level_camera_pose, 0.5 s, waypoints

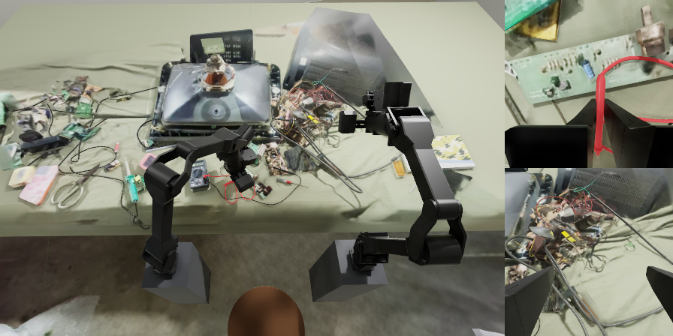R 336 600 561, -4 67 74, 100 2 3, 86. L -58 857 507, 7 100 5, 50 0 -87, 5. Camera 874, 0 84 54, 100 0 0
R584650390496567574600502503086 L485714377507600505550500413005

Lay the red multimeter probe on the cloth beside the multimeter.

R584650390497567575600502503086 L485704376507600504539501408000
